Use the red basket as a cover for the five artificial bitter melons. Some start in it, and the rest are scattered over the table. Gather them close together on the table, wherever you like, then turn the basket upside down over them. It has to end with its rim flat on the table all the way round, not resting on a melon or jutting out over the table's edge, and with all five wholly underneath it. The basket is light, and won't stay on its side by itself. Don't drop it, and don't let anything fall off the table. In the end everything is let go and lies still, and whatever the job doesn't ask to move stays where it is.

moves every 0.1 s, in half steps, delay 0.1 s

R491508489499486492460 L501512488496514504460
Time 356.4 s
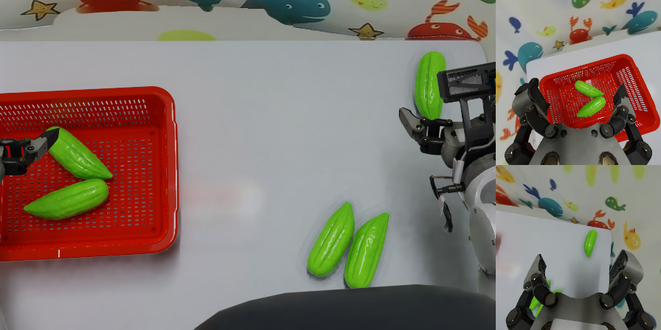C576 R567704326485556582598495522115e587701204 L420703318518559579597501477115e435697203

R482514476498470484460 L502526476489526507460
R481516470496466480460 L495534469487528509467
R483514472496468480476 L497534470487530509486e411470467
R481514472496466480488 L495534469487530511500e399462464
R481516470496466480500 L495538465487530513500
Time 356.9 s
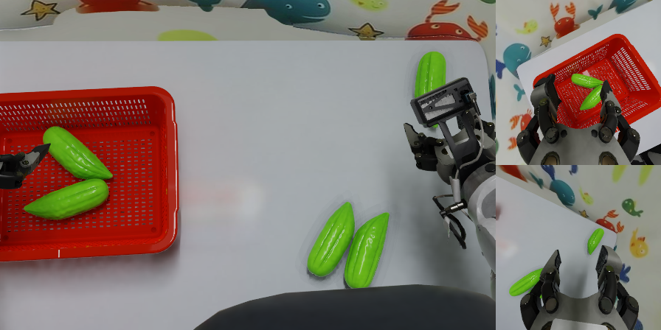C576 R562707320472562574586483547066e594699203 L420709312531567567589505454076e423692200

R481516470496466480500 L501536468487530511500
R479516472496464480500 L499536470487530509500e425454489
R479514472498466480500 L499534470487530509500e417446490
R483516472498466480500 L495538465485532513500
R481516470496466480500 L499534468487532511500
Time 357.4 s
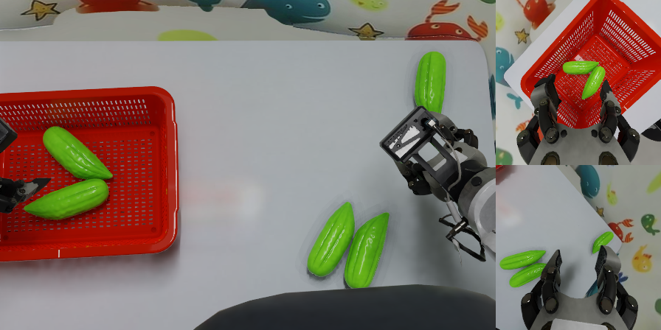C576 R556712312462569561563471572066e604695205 L421717304542576549571505430076e405681197

R481516472496466480500 L499530472487528509500e447452509
R478516474496466480500 L498528476489526507500e439440508
R482518474496466480500 L496528474489526509500
R482520474496466480500e553464535 L496526476489520509500
R484522474496466480500e558456542 L496522480491518507500
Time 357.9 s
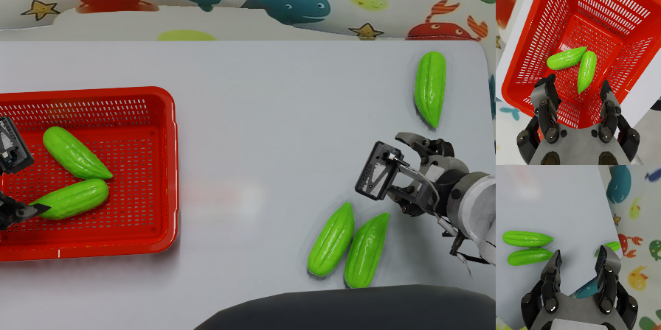C576 R550715305458578546532466588066e612690211 L421724297546583531553503415076e393668200

R489522473496466478500 L498518484493518505500e456430522
R487520473496466478500 L496516484493516507500e464436523
R482518474496466480500e529464549 L495514485493512507500
R482518476496466480500e531460555 L497514488496510504500
R488518477496466478500 L498508496498506502500e484464517
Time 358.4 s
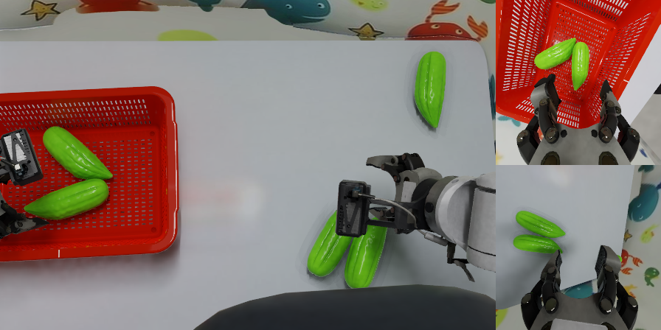C576 R545720297461587530497466594066e620682221 L422728294547586521541500409076e385656204

R486518477496466480500 L496502498e487466513
R482518476496466482500e503476551 L496500500
R478518476496466482500e503472555
R486516477498466478500
R484516476498466480500 Le491474509
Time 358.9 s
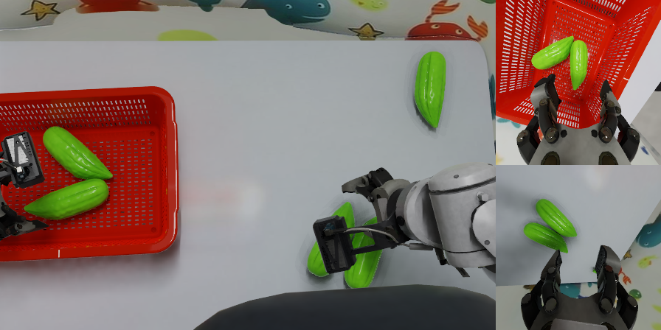C576 R541725290471594516462474589066e621676234 L421728293546587520540500408076e383651206

R476516476496466482500 Le489468511
R484516478496466480500 L494500497
R488516481498466478500e492430586
R488516481498466478500
R493506493499480488500
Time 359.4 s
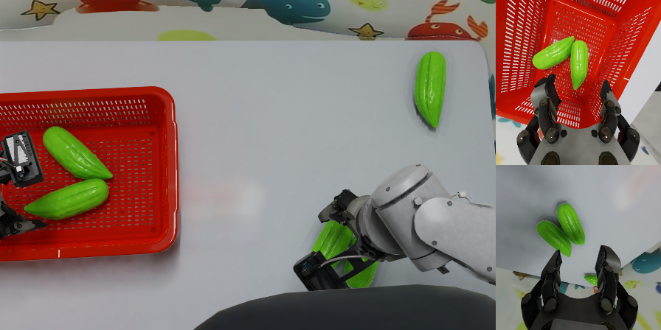C576 R535729282485599504433487573066e619665251 L421728293546587520540500408076e382648207

R491506493499482490500e482458546 Le493476509
R491510487499478488500e475452552 Le493476509
R489508491501478486500
R494504499501488492500
R492506495499490494500e481470528
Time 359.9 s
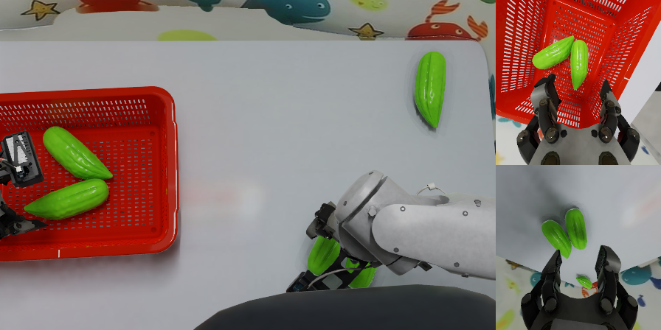C576 R532731279492600501422493562066e613656262 L421728293546587520540500408076e381645208

R496506496499488492500e477466530
R494504495501486492500
R493506493499488492500 Le495482508
R493508491499488492500e471472527 Le495482508
R496506498501490494500e475466526
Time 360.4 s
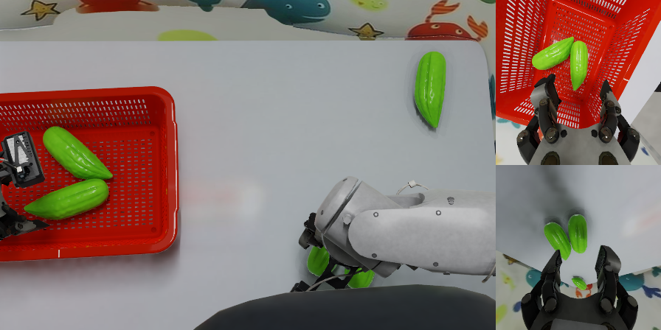C576 R531733276498600499415499553066e608651267 L421728293546587520540500408076e381644209

R500502504500494496500
R501500506
hold
hold
hold
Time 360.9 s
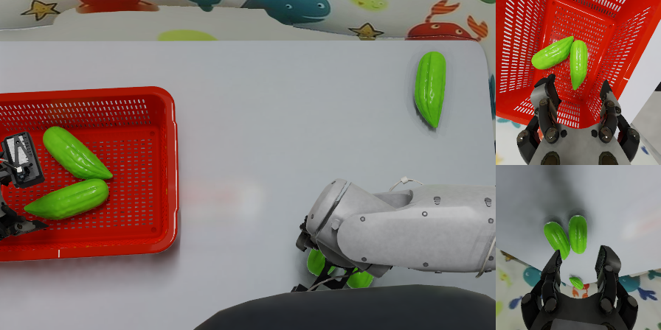C576 R530733277500600499414500551066e606648270 L421728293546587520540500408076e381644209

hold
hold
hold
R498530500 L506526505
R496558500502502500500 L513552507
R499566494 L518564506500502498500
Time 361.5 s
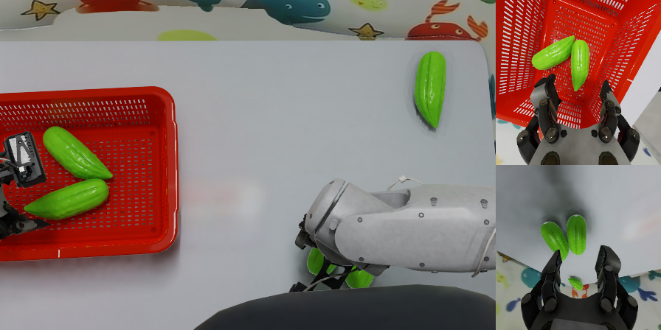C576 R530740278500600501414500551066e604650270 L423734294546586520540501408076e382648210

R499560492e481508508 L515564507
R499548494e479490514 L516564505
R504536504 L518564506e518532524
R502534504 L516556505e514522523
R500536498e481494510 L510548503
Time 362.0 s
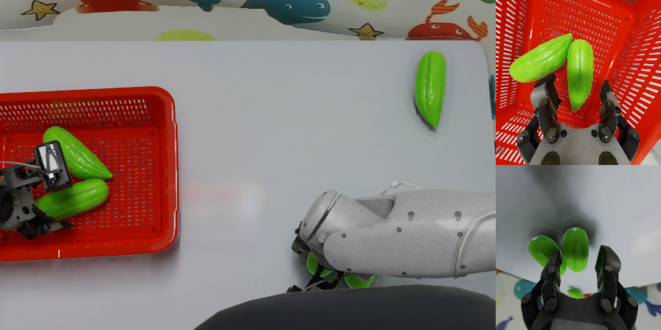C576 R530751277500600500414500552066e601652271 L426750296547586520539500408076e386657214

R498522496498502500460e483488512 L506526503498500500460
R502504504500500498460 L502510500498500500460
R500498504502500500460 L498502502500500500460
R500500502502500500460 L498502500500500500460
R500500500500500500460 L500502498500500500460
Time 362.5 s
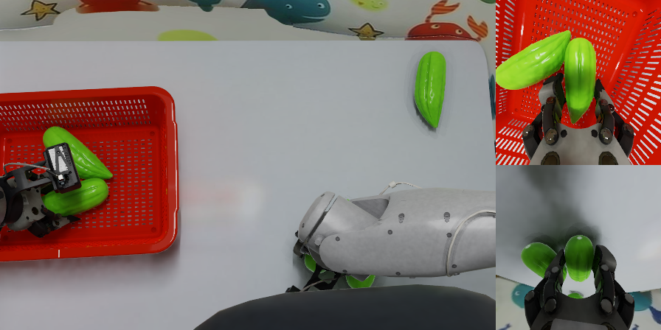C576 R530753277500600500415500552052e599651272 L427752296547586520539500408052e387658215

R500500498500500500460 L500502498500500502460
R500462500 L500456498
R500424500 L500410498
R496404504 L497386506
R495404506e507412513 L498386504
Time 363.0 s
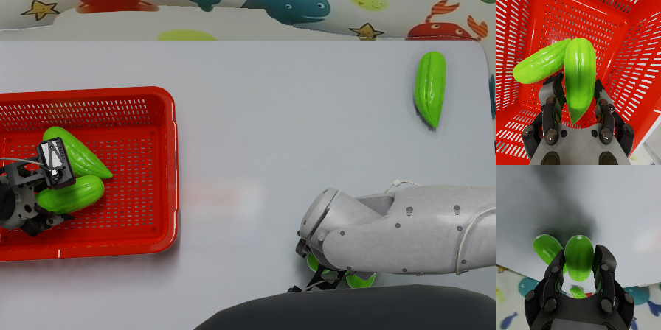C576 R530741276501600499415502553052e600646273 L427738296546586519540499408052e384652214

R497442506e499434510 L498432504
R499478508 L498478504
R500498496
R497498494
R497500494
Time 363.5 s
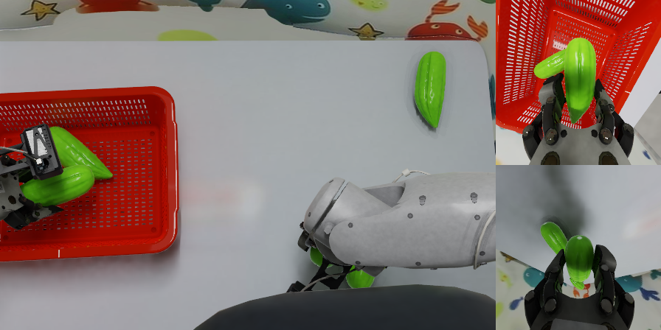C576 R530734277500600500415500552052e601637274 L427729296546586520539500408052e382646212

R498500496
hold
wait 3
R492500501500516500490
R481498506500532500490
R479498512502536500490
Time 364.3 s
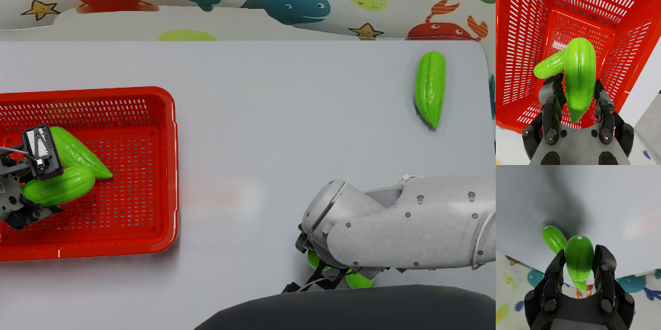C576 R528734276500600499421501562052e599637275 L427729296546586520539500408052e382646212

R476498518502538500490
R476498516500538500490
R476498518502538500490
R476498516502538500490
R477498514502538500490 Le497488506
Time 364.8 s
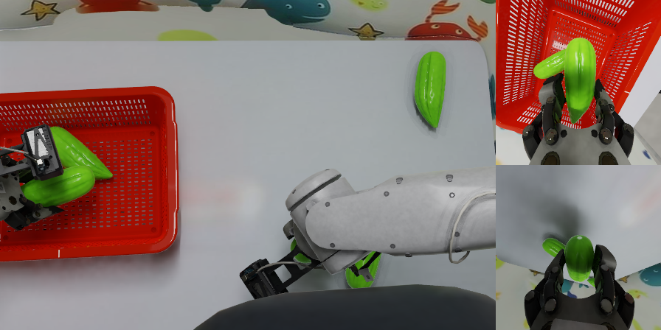C576 R523733279500600499447500585052e595638276 L427729296546586520539500408052e382646212

R476498516502540500490 Le497486508
R475498514500540500490 L500496504
R475498514500538500490
R477498514500538500490
R477500514500538500490
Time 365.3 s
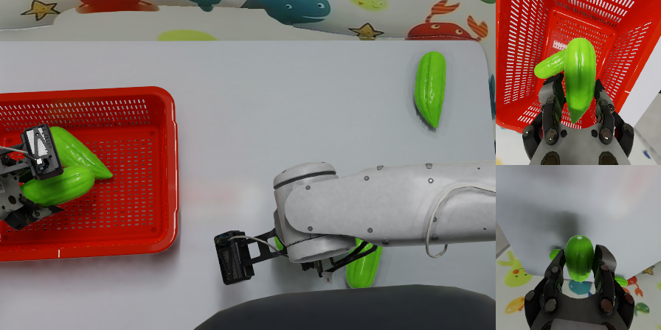C576 R517733281500600500484500599052e590641277 L427729296546587520539500408052e381644213

R477500514502538500490
R475498512502538500490e475498506
R475498512500538500490e475494506
R478500516502538500490
R478502516500540500490
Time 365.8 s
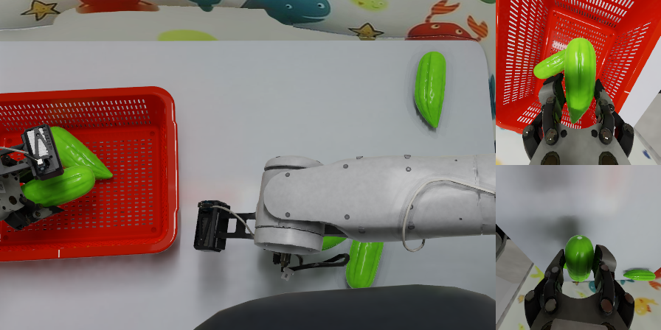C576 R512733283500600500519500598052e585643278 L427729296546586520539500408052e381644213

R477504512500540500490 Le497488506
R477504512500538500490 Le497488506
R477508508500538500490e478506502 L504480500
R479510510500540500490e478506502 L512462501
R483514512500538500490 L520462504
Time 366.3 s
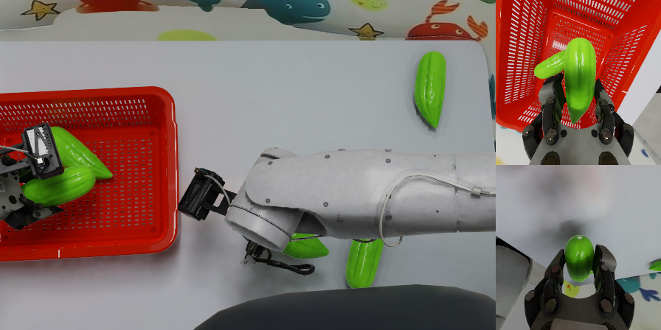C576 R507735285500600501552500585052e580647278 L429725296546587520539500408052e381642213

R483516510500538502490 L524470506
R483518506500538502490 L530478505500498498490
R487520505500540500490 L533482507
R489532505500532500490 L537488508500496500490
R489542505498522502490 L541490508
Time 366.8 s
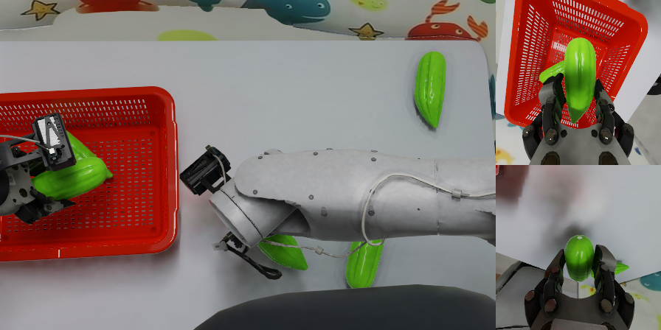C576 R504740286500600502575499566052e577652277 L435720298546586521542500409052e381642214

R494554503498512500490 L542494506
R498560504 L542498506500498500490
R500548500 L542500506
R502534500 L542500504500498498490
R500516504500502500514 L542502504
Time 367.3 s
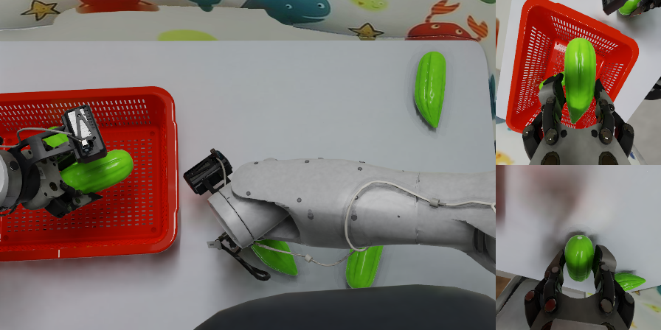C576 R503752286499600501578500563052e575659275 L445719300545586522544500410052e383645218

R502506504500502500509 L542504504500498500490
R502472504500502500507 L538502504
R502442504 L534502503500498500490
R497430506 L528502503
R499438508513504509500 L534502503498498500490
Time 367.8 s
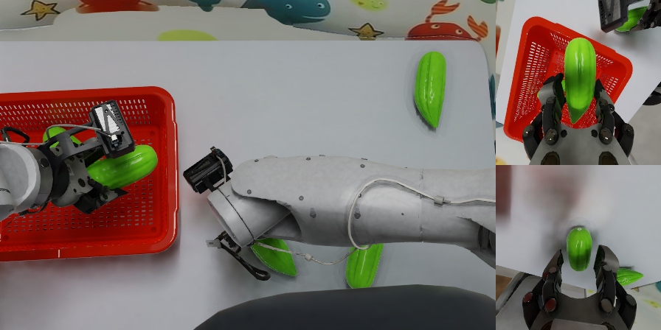C576 R503744285500600500578500562060e578658275 L453720301545586524546500411052e385650221

R501446506525510516500e557502493 L538504506
R516456496526512521500e576516481 L544504504500500498490
R527464487522512522500 L542504504500498500490
R546480482520514520515 L540504504
R555496473518520522515e595630372 L542502504500498500490
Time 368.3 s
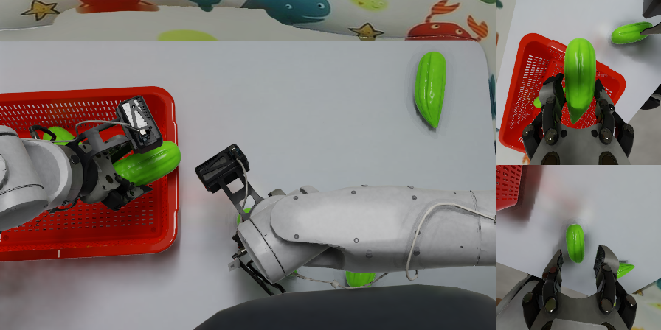C576 R507733287485596525583498556065e593665266 L463720303544586524549499413052e388655225

R568506466514526521509e588612358 L542502506
R570512462508528519500 L542502504
R563510468509530515500 L542504506502498500490
R563508472507530511500 L540504506
R561510468503532508500 L542504502500500500490
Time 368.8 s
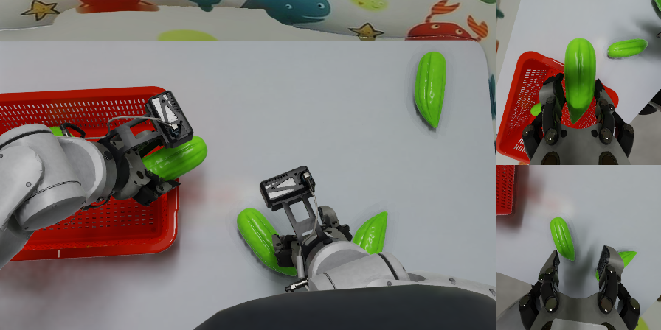C576 R524732281479587545594506532074e608687232 L473721304544586526552500415052e393660230

R561506474503534506500e503538364 L542504506500498500490
R553508469498534504500 L542504506
R547508470496534500500 L540504506500498502490
R538504478496532500500e459526406 L539504508e528524521
R532504479496530500500e454520411 L540506506e528524519
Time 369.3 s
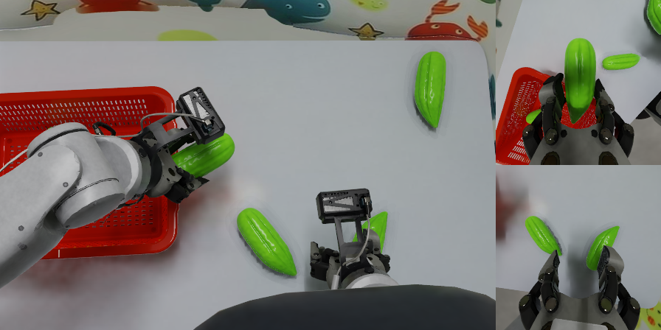C576 R536733277493586551600505506074e606693208 L482721306543586527554500416052e398665235

R530504481496526500500 L540508506500498500490
R526504482496524498500 L538508506
R525502490498522496500e448510439 L540512506500498502490
R517504488498520498500 L539512508
R511506489498512500500 L524508502
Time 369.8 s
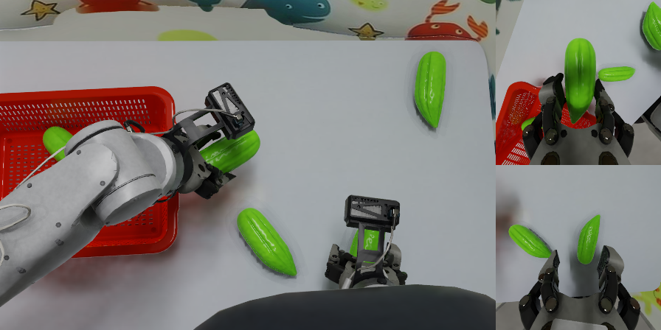C576 R543733275506585552599501486074e596696193 L492723308542586528556499417052e405670238

R507506491496508500500e458500456 L518510502502500502490
R513502495498508498500e448500453 L520514504
R509506491498510500500 L524514502500500502490
R507504495498508500500 L514508501
R506502499e459496468 L510508503
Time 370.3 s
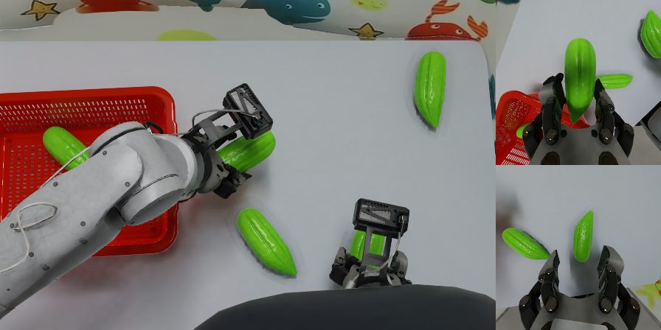C576 R545733273510586550598500480074e586696183 L496725308542586528558499418052e409672240

R506504497498504500500e449494461 L510510503
R505506492498508500500 L512512503
R504504496498506500500 L512510503502500500490
R506504497498504500500e458490472 L512510503
R506506497e447488465 L510510501
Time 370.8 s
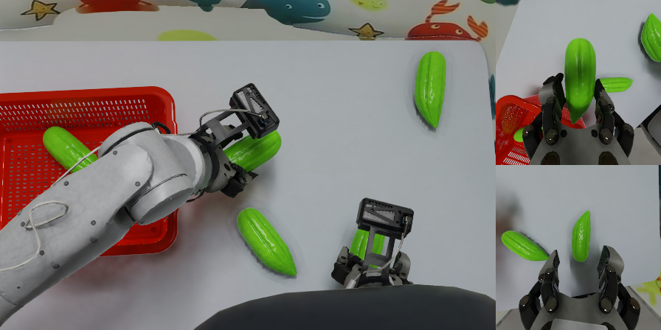C576 R546733274512585550597499478074e580696178 L498727309542586529558499419052e411673241

R501508492498506502500 L506508499
R502504496 L502504500
R502504498 L502504500
R502504498
R502504498
